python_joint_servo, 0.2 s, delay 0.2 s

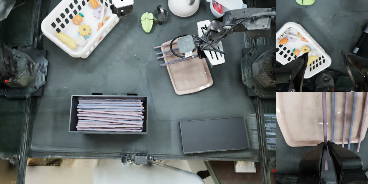R joints -14 -13 45 5 50 -31, 44 -207 78, -3 13 -99, 97 26 0, 4. L joints 16 16 -33 0 106 -1, 116 65 280, 1 0 -100, -96 -27 -1, 61. Camera -250 -8 838, 21 3 -98, 1 -100 -3
right.servo_j([-0.241, -0.230, 0.789, 0.092, 0.876, -0.538])
right.gripper.move(0.004)
left.servo_j([0.274, 0.287, -0.573, -0.001, 1.853, -0.015])
left.gripper.move(0.061)

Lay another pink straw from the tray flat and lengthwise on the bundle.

right.servo_j([-0.222, -0.266, 0.708, 0.089, 0.992, -0.480])
right.gripper.move(0.000)
